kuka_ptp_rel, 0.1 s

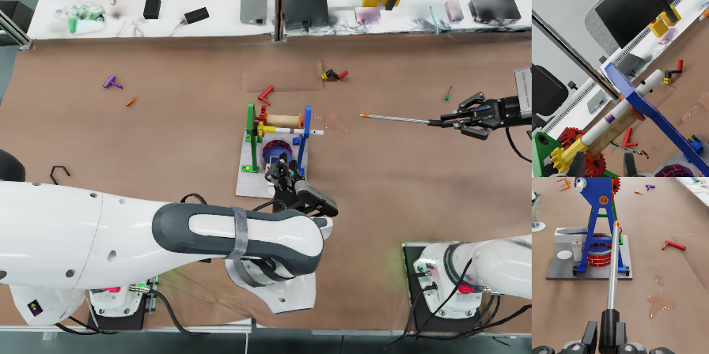R joints 7 -29 -29 -155 47 112 -126, 372 -456 282, 14 83 -54, 99 -14 4, 16. L joints -56 9 -34 -124 80 100 -88, 249 -14 302, 95 -3 -30, -23 -71 -66, 31. Camera -10 28 930, 33 2 -94, 0 -100 -3

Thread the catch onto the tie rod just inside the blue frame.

R: PTP_REL {A1 1.61, A2 -0.88, A3 0.86, A4 -0.28, A5 0.66, A6 0.86, A7 1.23}
R: GRIP(0.3)
L: GRIP(30.0)
